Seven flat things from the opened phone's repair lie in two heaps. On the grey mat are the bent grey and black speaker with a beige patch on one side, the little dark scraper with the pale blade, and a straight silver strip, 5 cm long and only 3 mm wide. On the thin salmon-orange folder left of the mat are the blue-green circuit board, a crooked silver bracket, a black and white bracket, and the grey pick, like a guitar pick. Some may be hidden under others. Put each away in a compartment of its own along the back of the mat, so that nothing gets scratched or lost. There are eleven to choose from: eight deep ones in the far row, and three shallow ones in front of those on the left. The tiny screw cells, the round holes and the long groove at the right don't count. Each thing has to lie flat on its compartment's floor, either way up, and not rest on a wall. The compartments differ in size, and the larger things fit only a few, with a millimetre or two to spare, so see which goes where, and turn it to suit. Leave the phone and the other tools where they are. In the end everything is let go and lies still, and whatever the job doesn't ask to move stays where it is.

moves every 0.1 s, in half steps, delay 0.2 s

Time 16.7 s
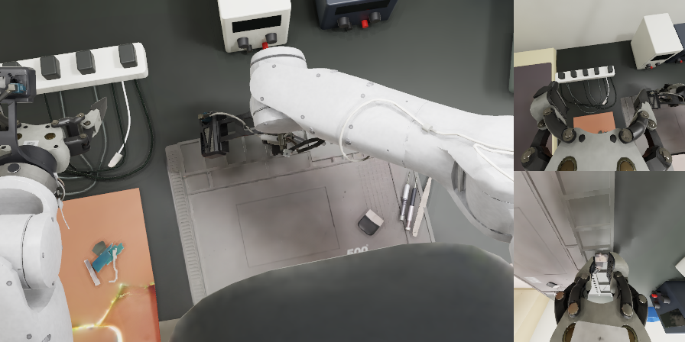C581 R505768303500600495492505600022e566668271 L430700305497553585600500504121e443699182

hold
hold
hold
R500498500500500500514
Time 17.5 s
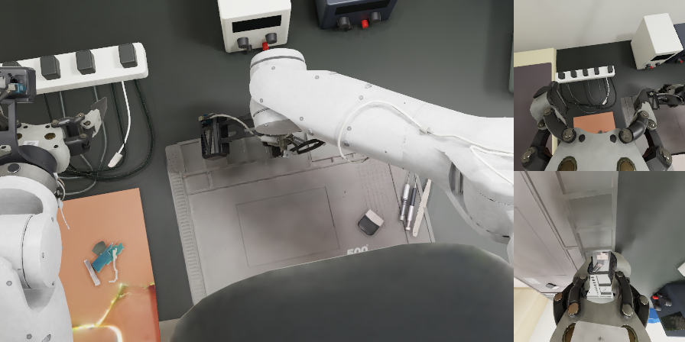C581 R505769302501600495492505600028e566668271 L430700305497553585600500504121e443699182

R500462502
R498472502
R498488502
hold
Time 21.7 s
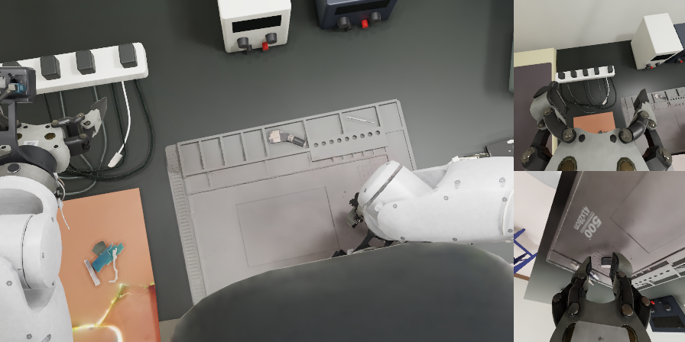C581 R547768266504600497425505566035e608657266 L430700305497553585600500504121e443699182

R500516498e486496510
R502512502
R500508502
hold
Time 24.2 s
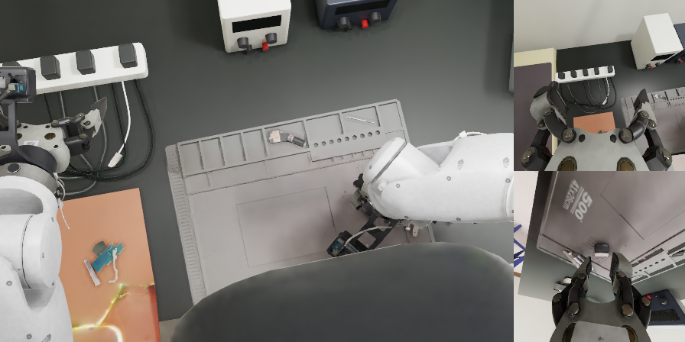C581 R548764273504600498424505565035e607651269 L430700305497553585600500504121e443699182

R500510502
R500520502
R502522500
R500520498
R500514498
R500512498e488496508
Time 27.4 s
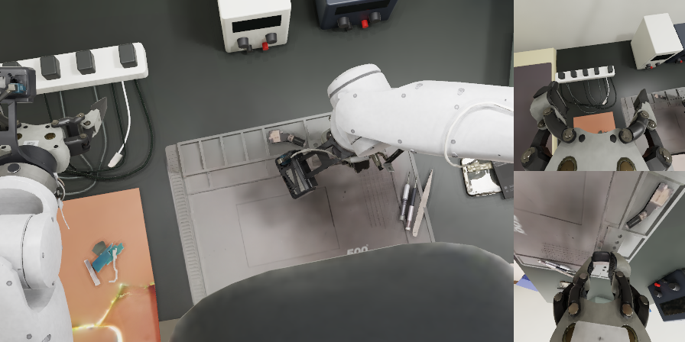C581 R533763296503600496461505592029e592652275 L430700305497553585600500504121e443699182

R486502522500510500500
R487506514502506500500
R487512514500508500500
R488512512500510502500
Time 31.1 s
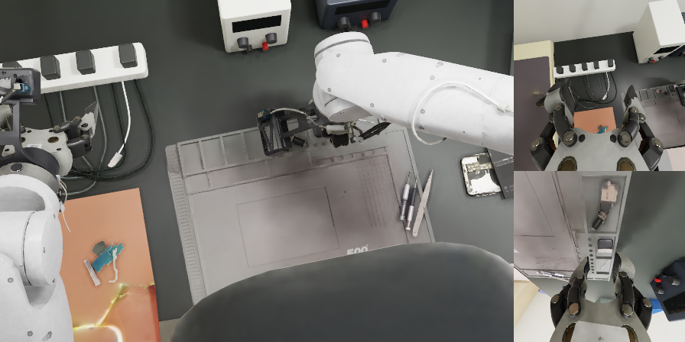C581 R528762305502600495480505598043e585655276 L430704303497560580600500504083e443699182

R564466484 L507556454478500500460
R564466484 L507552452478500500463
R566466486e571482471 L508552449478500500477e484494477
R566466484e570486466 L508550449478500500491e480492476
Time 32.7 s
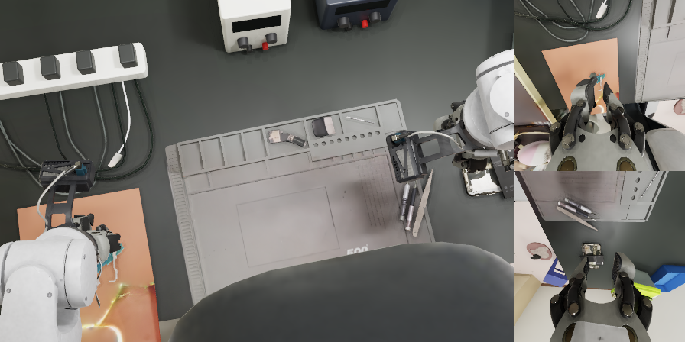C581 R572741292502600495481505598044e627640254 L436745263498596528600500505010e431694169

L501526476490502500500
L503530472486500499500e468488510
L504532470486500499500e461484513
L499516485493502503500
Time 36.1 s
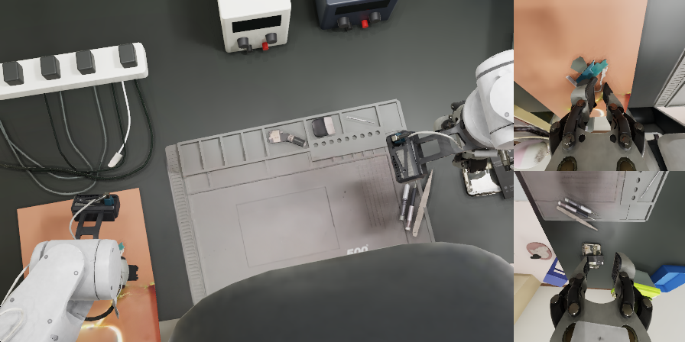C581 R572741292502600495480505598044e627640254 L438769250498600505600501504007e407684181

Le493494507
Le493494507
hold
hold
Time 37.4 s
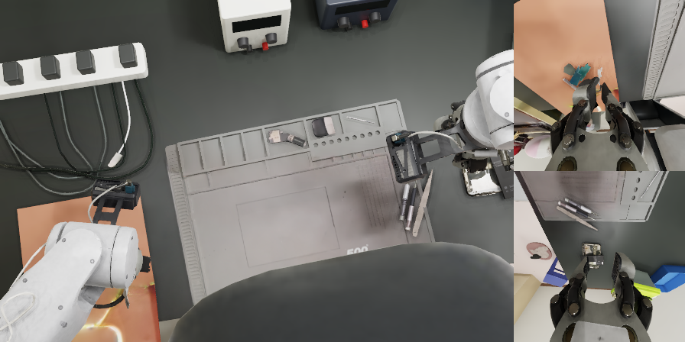C581 R572741292502600495480505598044e627640254 L444764254498600504600502494004e405682189

L565490541500526498497e517502570
L564492541500526498497e516496576
L558492546502528500497
L563492543500526498497
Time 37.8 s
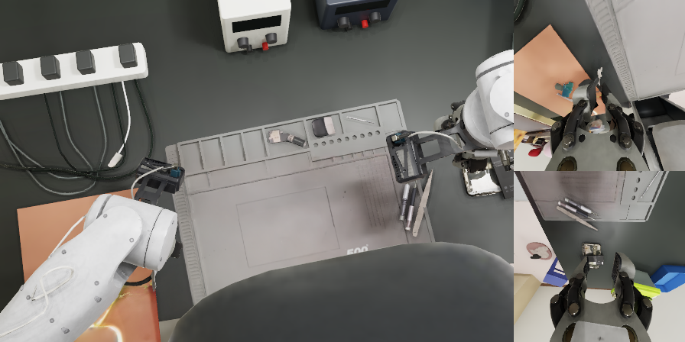C581 R572741292502600495480505598044e627640254 L457762262500600504597501475004e410685200

L564492541500526498497
L562494540502526498497e530488569
L564496539502526500497e529482573
L559494544502526500497
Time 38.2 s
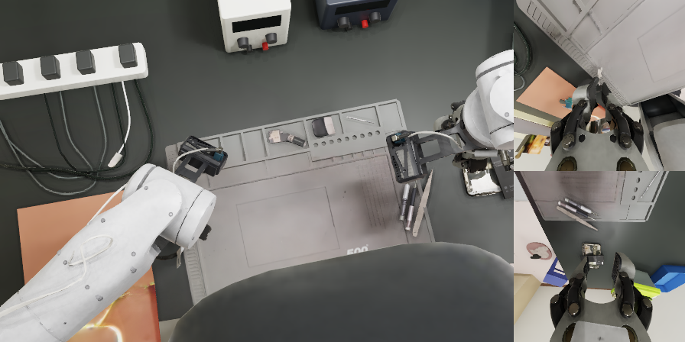C581 R572741292502600495480505598044e627640254 L470762271501600504590501456004e417686214

L564496541500526498497
L562498540500526500497
L564498539500526500497e548478560
L564498539500524498497e548472560
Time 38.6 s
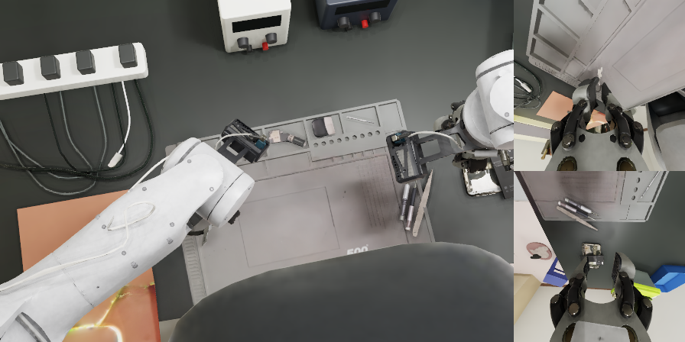C581 R572741292502600495480505598044e627640254 L482762279501600504580501440004e425683226

L557498543502526500497
L560500540502526500497
L560504536500524498497
L555504533500522498497
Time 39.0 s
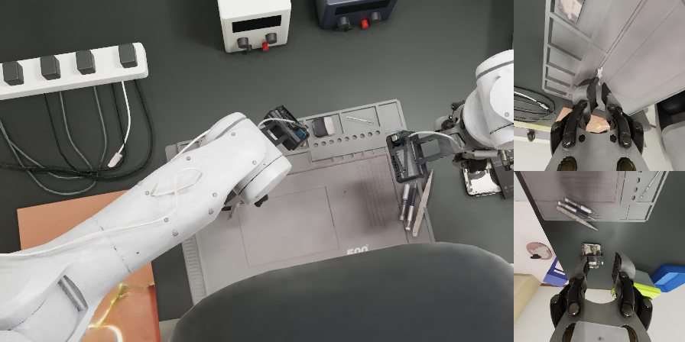C581 R572741292502600495480505598044e627640254 L495763287502600504568501426004e436680236

L538502524500514500497e541476530
L532506516500512500497e534478525
L523510519502514502497
L524510513500512500497
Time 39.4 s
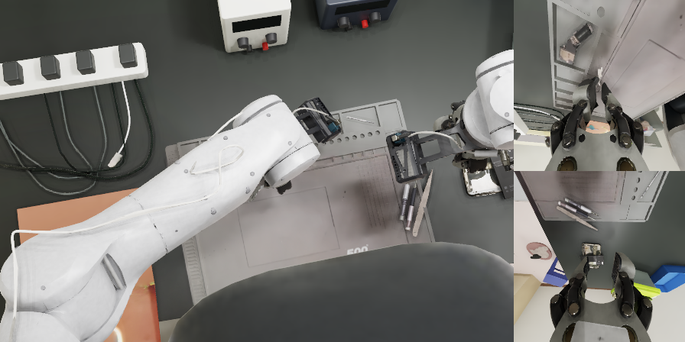C581 R572741292502600495480505598044e627640254 L504764293503600503557500418004e447677242

L522506510500508498497
L517504509500506500497
L517504507500506500497
L515502505
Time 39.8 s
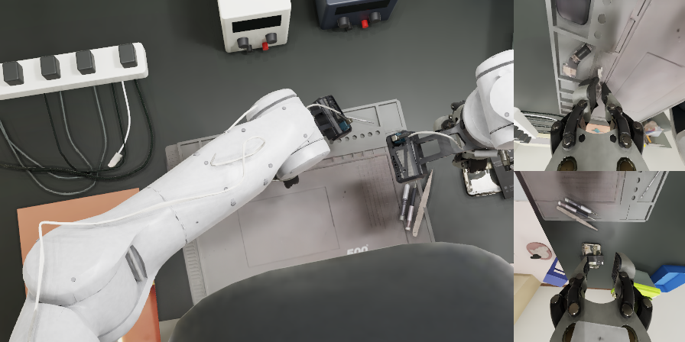C581 R572741292502600495480505598044e627640254 L508767295503600503552501414004e453675244

L508504501
L506508501e505492505
L506512499
L504504501
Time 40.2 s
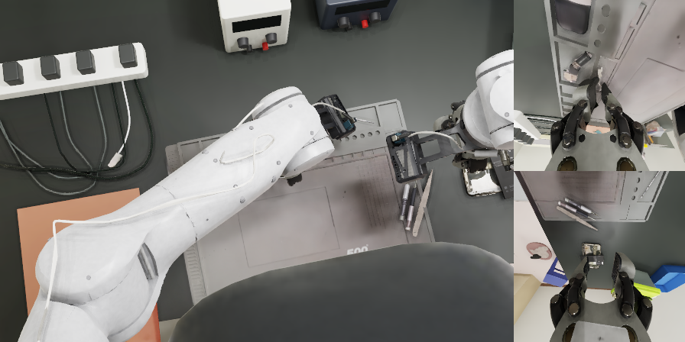C581 R572741292502600495480505598044e627640254 L509768296503600503550501414004e456675244

L506498499
L504498499
L504498499
L506498499
L506498499
L504498499
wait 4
L500500500500502500514
L500500500500502500506
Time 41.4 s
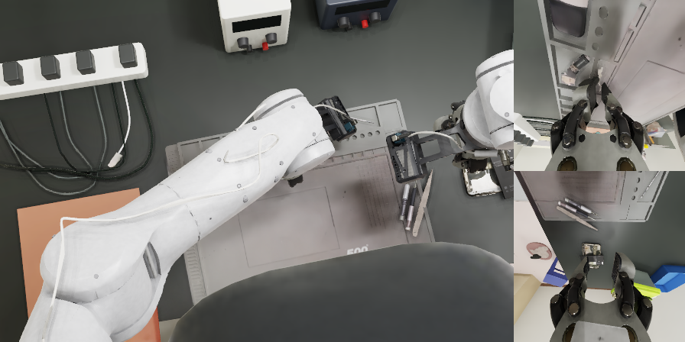C581 R572741292502600495480505598044e627640254 L510769296503600503550501413004e457674244

L500498500
hold
L500474500
L500450500
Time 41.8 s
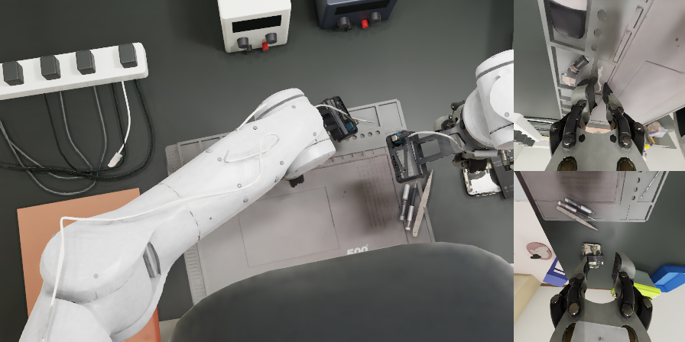C581 R572741292502600495480505598044e627640254 L510769296503600503549501413009e456674245

L501462506
L501486506
L498498502
hold
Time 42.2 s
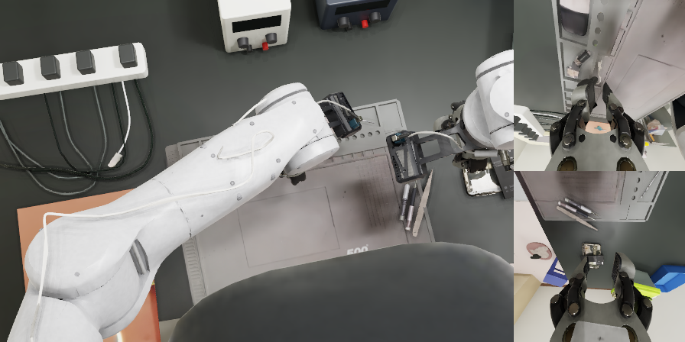C581 R572741292502600495480505598044e627640254 L510763296503600503549501413009e453673246

hold
L483496493500496500514
L470492484500492500514
L454492475500492500509
L447494468500494498500
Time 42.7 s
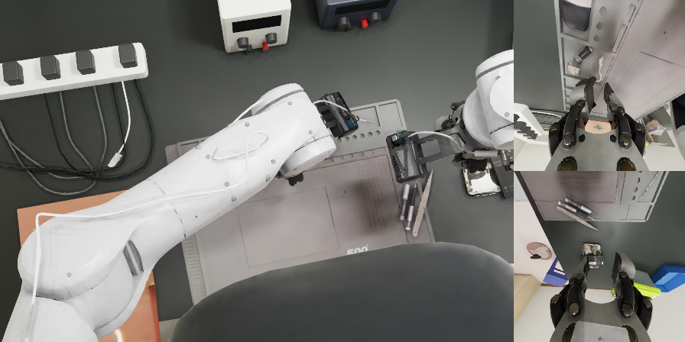C581 R572741292502600495480505598044e627640254 L509762296503600503550501413013e452673246

L441496466500492500500
L441496466500492500500e429488488
L443494467500494500500e431484489
L437494470500494502500
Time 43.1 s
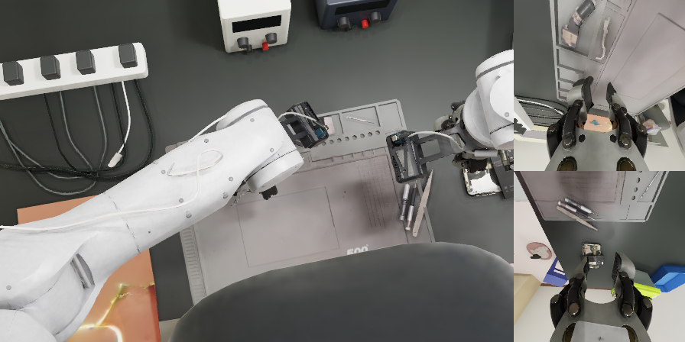C581 R572741292502600495480505598044e627640254 L497761289503600503556501417022e436674242

L439496468500494500500
L439500466500494500500
L442500464500492500500
L442500464500492500500e443478477
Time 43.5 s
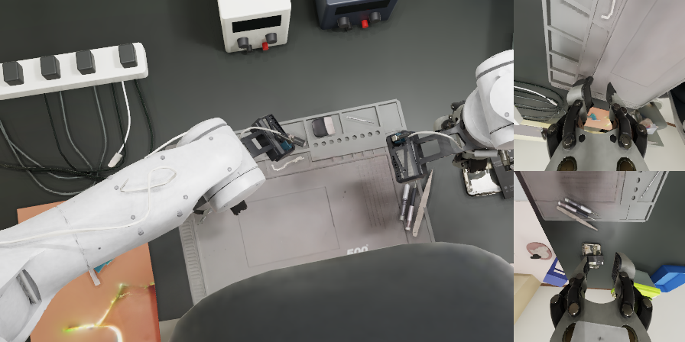C581 R572741292502600495480505598044e627640254 L484759283503600504560501420022e423671238

L442500464500494500500e445474477
L437498468500494502500
L439498468500492500500
L441500466500492500500
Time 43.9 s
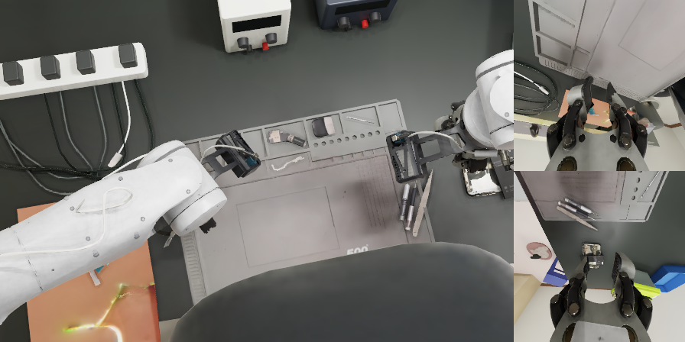C581 R572741292502600495480505598044e627640254 L472759276503600504564501423022e411668233

L440502464498494500500
L442502464498494500500
L440502464500492500500
L442502462500492500500
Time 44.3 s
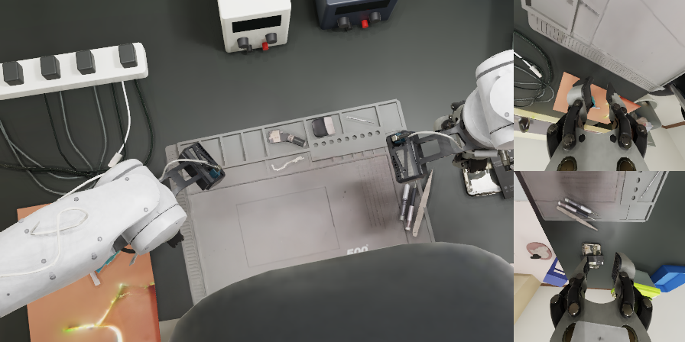C581 R572741292502600495480505598044e627640254 L460759270503600504568501427022e402664225

L440504462500492502500
L440506464498492500500
L464504477
L467504480500496502500
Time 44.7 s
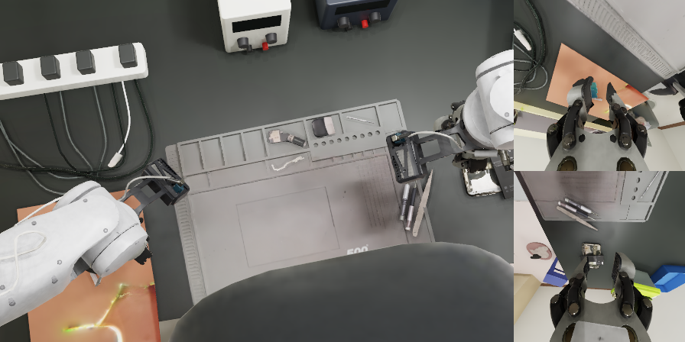C581 R572741292502600495480505598044e627640254 L449759264502600505572502431022e395660217

L470504478
L462506474498496500500
L479504484
L484504487
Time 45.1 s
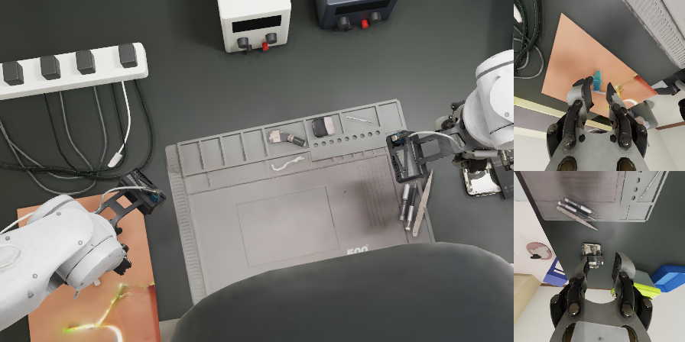C581 R572741292502600495480505598044e627640254 L440760260502600505575502433022e390657211

L484504487500498500500
L482506486
L486506487
L486504489
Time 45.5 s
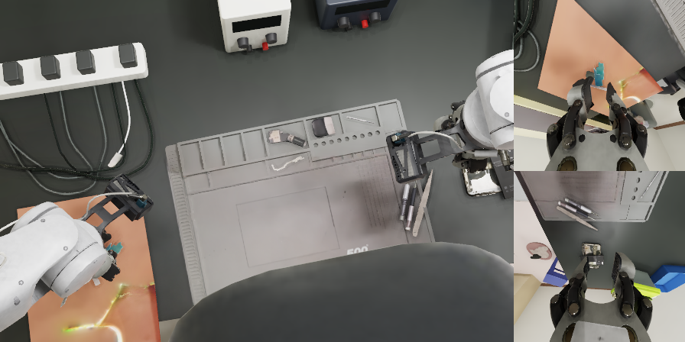C581 R572741292502600495480505598044e627640254 L436760258502600505576501435022e389655208

L486504489500498500500
L488506490
L490506488
L494504491
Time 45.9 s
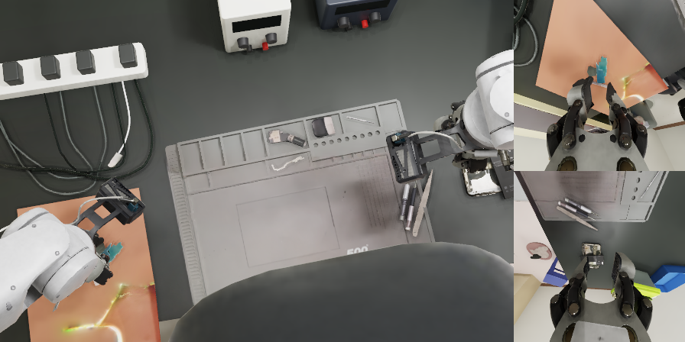C581 R572741292502600495480505598044e627640254 L433761256502600505576502436022e388654206

L499502496
hold
hold
hold
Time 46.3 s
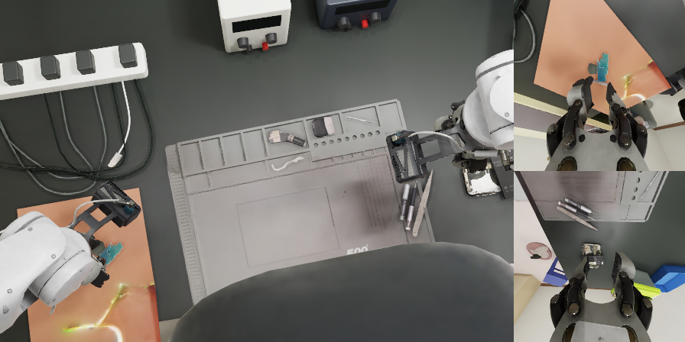C581 R572741292502600495480505598044e627640254 L432761255502600505577502436022e387654206

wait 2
L501512496498494500500
L501522494498490500500
L501524496500490500500
L501520496500492500500
L500514498
L500512500
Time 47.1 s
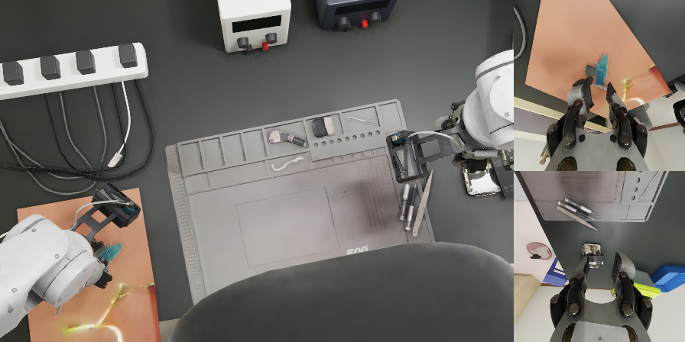C581 R572741292502600495480505598044e627640254 L432765254502600505580501440022e388655206

L500514500
L500516498
L500516500
L500510500
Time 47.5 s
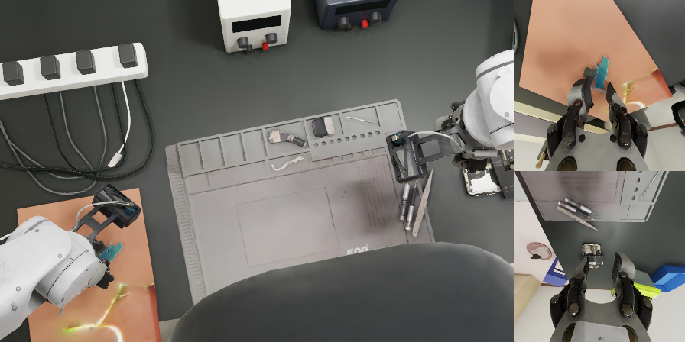C581 R572741292502600495480505598044e627640254 L432767254502600504581501441022e389657206

hold
hold
hold
hold
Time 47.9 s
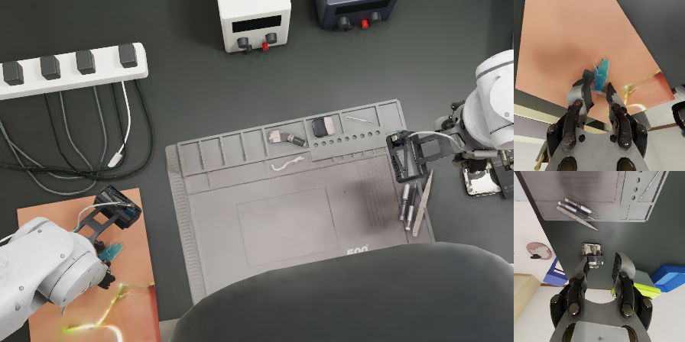C581 R572741292502600495480505598044e627640254 L432769254502600504581501441022e389658207

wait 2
L500500500500500500488
L500500500500500500488
L500500500500500500493
L500500500500500500495
L500500500500500500495
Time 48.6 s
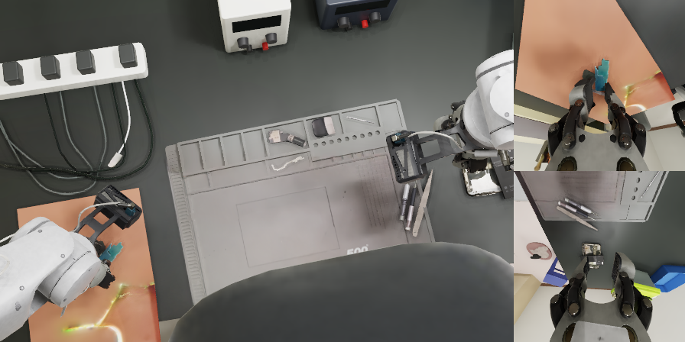C581 R572741292502600495480505598044e627640254 L432769254502600504581501441016e389658207

L500500500500500500495
L500482500500500500505
L500466500
L523464521502508500500
L543468541502516500500
L562476550502520498500
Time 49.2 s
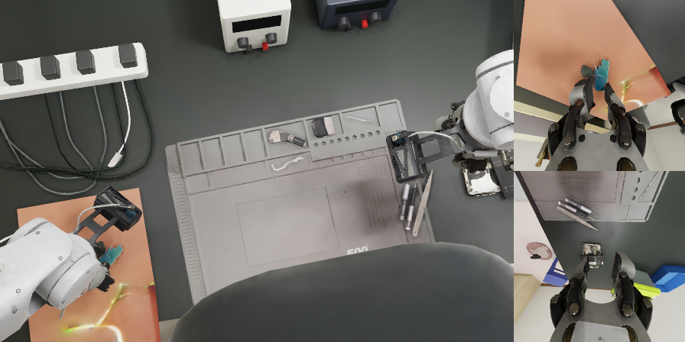C581 R572741292502600495480505598044e627640254 L433766253502600503580501440016e389657207

L561482552502520498500
L560488550502522498500
L558490550502522500500
L558492548502520500500
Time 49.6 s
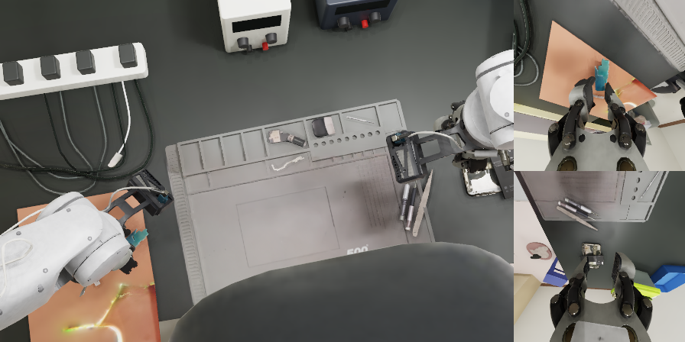C581 R572741292502600495480505598044e627640254 L445762262503600503571500430016e393660215

L558494548502520500500e539524542
L557496545500520500500e543522541
L560496548500520498500
L558496548502520500500
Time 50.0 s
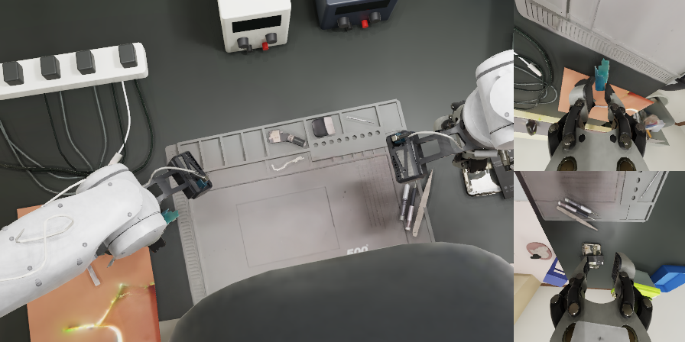C581 R572741292502600495480505598044e627640254 L457761270503600503559501419016e401664224

L556496549502520500500
L557500545500520500500
L557502545500520500500
L553504543502520500500
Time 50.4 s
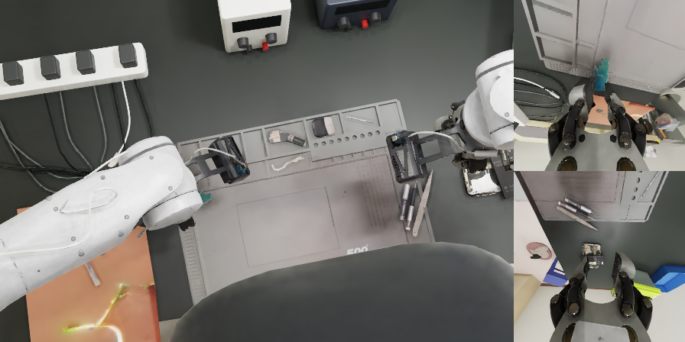C581 R572741292502600495480505598044e627640254 L470761279504600503546501411016e411667233

L544506537502516500500
L533504529500512500500
L517502517
L513504515502504500500
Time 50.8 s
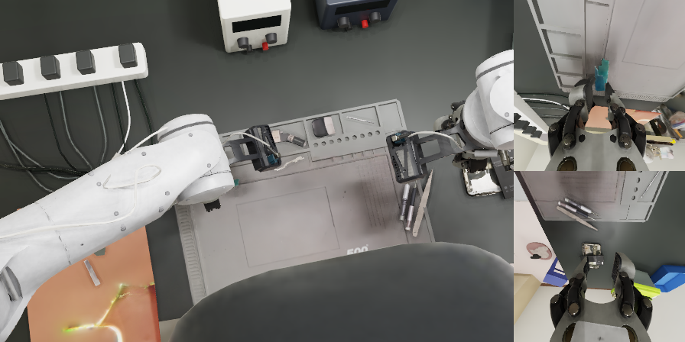C581 R572741292502600495480505598044e627640254 L480763286504600502534501406016e421668240

L513510515500506500500
L516510513500508500500
L510506512
L510504510500504500500
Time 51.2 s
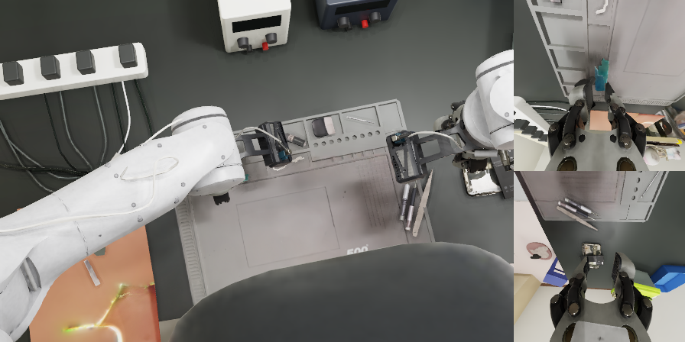C581 R572741292502600495480505598044e627640254 L483764289505600502531501405016e425669242

L510506510500504500500
L510506512502504500500
L508506510502504500500
L505502505
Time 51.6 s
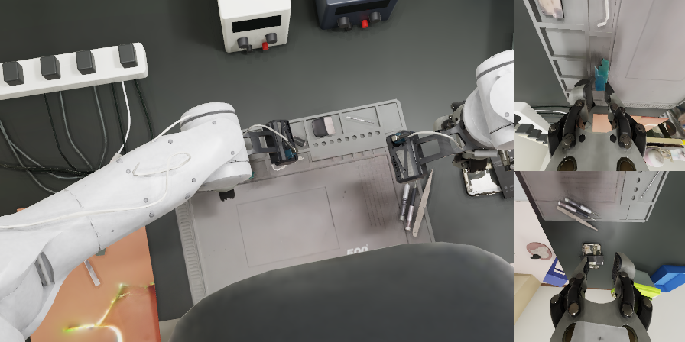C581 R572741292502600495480505598044e627640254 L486766291505600502527501404016e429669243

hold
hold
hold
hold
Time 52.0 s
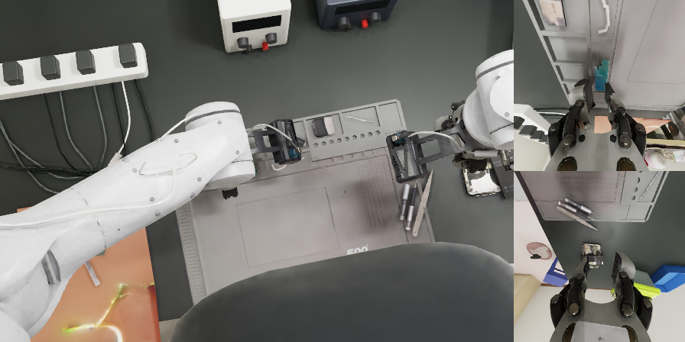C581 R572741292502600495480505598044e627640254 L487767291505600503526501404016e430670244

L499500504
L499500506
L499500504
hold
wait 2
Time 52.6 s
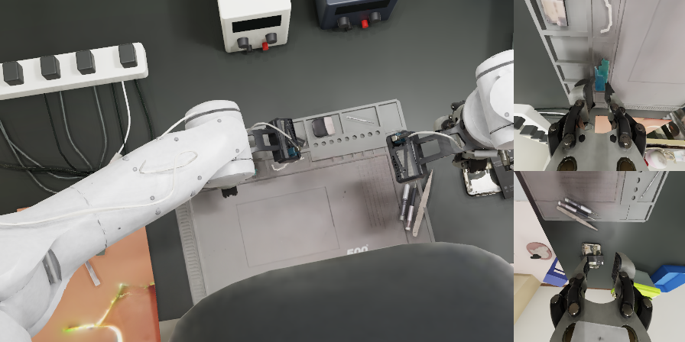C581 R572741292502600495480505598044e627640254 L487767292504600503526501403016e430670244

L502500500500502502514
L502500500500502502505
L500498500
L498498502
L498484500
